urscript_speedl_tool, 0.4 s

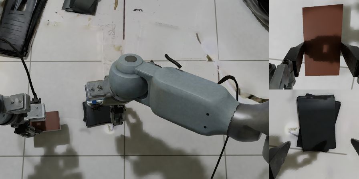R -72 1123 272, -20 98 2, -18 -6 98, 96. L -275 1120 220, 26 97 5, 13 1 -99, 54. Camera 1187, 0 96 27, 100 0 0

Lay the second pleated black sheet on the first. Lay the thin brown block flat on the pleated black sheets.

speedl(in_tool([-0.067, -0.028, -0.078, -0.12, 0.11, -0.01]), a=5) # right
rq_move(0) # right
speedl(in_tool([0.023, -0.003, 0.001, -0.04, 0.00, 0.08]), a=5) # left
rq_move(146) # left
